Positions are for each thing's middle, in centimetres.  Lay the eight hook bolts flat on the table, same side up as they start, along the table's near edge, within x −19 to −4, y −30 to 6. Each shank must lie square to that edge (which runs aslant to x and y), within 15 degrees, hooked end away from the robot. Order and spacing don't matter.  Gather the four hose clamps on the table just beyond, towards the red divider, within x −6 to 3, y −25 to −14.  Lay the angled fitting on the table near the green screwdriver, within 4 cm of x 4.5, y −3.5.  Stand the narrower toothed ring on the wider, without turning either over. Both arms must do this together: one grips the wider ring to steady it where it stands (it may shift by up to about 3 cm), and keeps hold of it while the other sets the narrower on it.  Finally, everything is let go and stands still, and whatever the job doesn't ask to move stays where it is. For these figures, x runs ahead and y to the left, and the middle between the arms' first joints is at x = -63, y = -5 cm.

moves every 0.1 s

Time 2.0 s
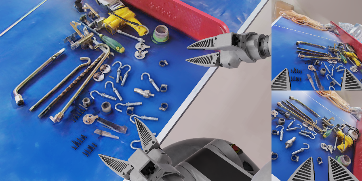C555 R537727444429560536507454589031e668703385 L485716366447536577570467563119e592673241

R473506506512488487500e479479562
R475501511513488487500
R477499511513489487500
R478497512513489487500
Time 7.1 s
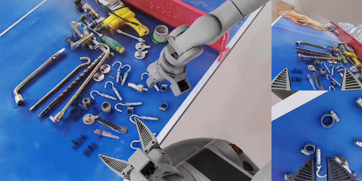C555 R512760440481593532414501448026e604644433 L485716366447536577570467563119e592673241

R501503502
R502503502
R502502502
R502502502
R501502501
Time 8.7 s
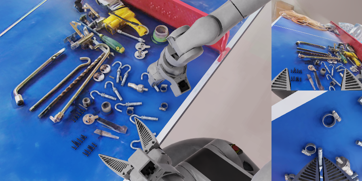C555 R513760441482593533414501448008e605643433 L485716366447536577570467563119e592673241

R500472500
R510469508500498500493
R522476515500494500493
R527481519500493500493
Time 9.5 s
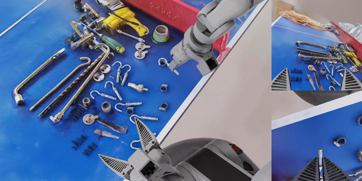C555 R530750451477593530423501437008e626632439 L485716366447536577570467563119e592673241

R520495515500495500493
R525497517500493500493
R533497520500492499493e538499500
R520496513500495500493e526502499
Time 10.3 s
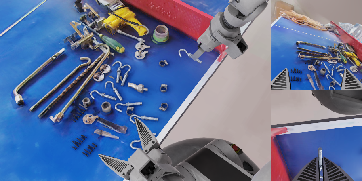C555 R549750463472593525436502423008e647630438 L485716366447536577570467563119e592673241

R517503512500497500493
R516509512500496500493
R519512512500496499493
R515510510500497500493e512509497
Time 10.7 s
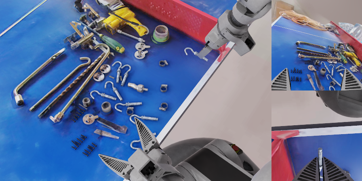C555 R555753467471592524440502420008e652631436 L485716366447536577570467563119e592673241

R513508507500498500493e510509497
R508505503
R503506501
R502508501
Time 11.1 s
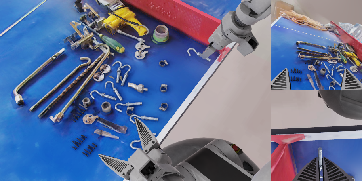C555 R558756468470592524441502419008e654633436 L485716366447536577570467563119e592673241

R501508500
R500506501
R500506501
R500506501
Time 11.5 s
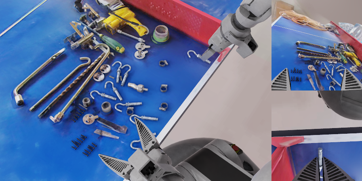C555 R558759468470593524441502419008e654634436 L485716366447536577570467563119e592673241

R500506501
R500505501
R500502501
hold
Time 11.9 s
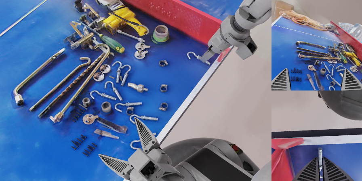C555 R558760468470593524441502419008e653635436 L485716366447536577570467563119e592673241

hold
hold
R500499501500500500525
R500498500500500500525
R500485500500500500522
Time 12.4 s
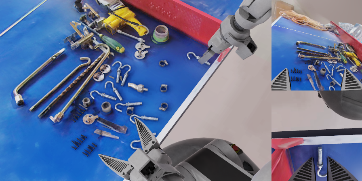C555 R558759468470592524441502419029e653635436 L485716366447536577570467563119e592673241

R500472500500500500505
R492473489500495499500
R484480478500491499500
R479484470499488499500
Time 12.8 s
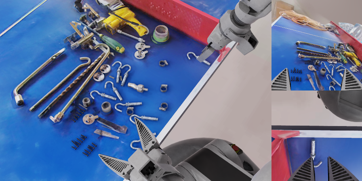C555 R554751463469593521448502415031e652631436 L485716366447536577570467563119e592673241

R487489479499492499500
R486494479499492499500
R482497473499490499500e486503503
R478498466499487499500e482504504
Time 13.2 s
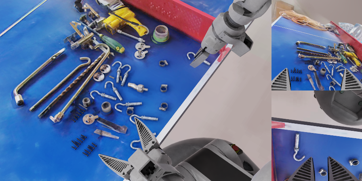C555 R547748454467593516459502409031e647629437 L485716366447536577570467563119e592673241

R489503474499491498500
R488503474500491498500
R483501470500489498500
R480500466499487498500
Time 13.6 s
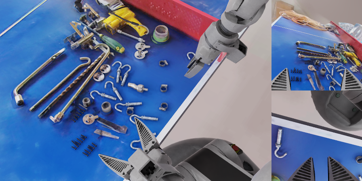C555 R541749443468594511472502404031e641629439 L485716366447536577570467563119e592673241

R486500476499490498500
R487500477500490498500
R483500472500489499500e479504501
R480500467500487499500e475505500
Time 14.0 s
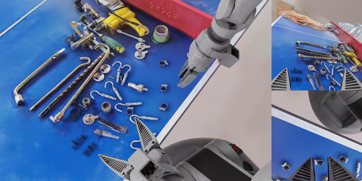C555 R533749433467594506486502401031e632629439 L485716366447536577570467563119e592673241

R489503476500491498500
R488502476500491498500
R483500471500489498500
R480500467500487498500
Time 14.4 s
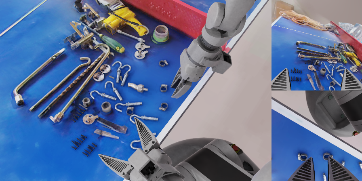C555 R527749422469595502500502400031e623629439 L485716366447536577570467563119e592673241

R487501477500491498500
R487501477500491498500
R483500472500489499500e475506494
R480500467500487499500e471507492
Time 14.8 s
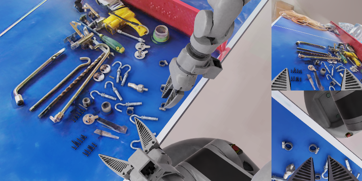C555 R520749412470595497514502401031e613630437 L485716366447536577570467563119e592673241

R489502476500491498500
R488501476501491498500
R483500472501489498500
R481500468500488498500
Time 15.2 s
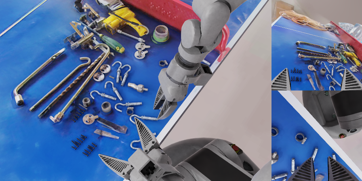C555 R513749402473596494528502404031e604630433 L485716366447536577570467563119e592673241

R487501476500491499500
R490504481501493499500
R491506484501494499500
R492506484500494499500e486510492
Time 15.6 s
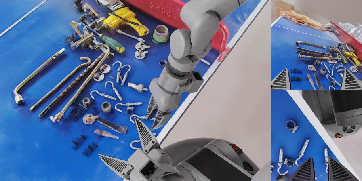C555 R509751395474596492537502407031e596632430 L485716366447536577570467563119e592673241

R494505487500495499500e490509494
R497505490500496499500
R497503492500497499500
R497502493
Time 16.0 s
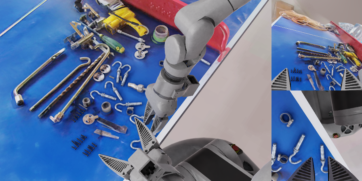C555 R507753391475596490542502409031e593634428 L485716366447536577570467563119e592673241

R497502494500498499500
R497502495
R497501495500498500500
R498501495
